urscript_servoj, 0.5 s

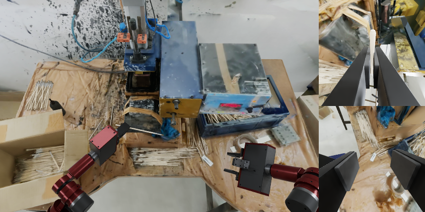R joints 144 -109 76 93 23 -113 140, 457 -191 207, 35 52 -78, 93 -26 25, 49. L joints -103 -85 128 -117 -3 46 -93, 568 198 253, 79 -58 -21, 10 -22 97, 4. Camera 232 49 983, 51 3 -86, 3 -100 -1
servoj([2.5205, -1.8949, 1.3189, 1.6236, 0.3973, -1.9773, 2.4499]) # right
rq_move(95) # right
servoj([-1.7949, -1.4776, 2.2265, -2.0376, -0.0596, 0.7969, -1.6169]) # left
rq_move(243) # left

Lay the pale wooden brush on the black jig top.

servoj([2.5269, -1.8758, 1.3422, 1.6608, 0.4156, -2.0159, 2.4464]) # right
servoj([-2.2229, -1.3435, 2.1688, -1.6038, -0.5632, 0.8417, -1.7646]) # left
rq_move(255) # left
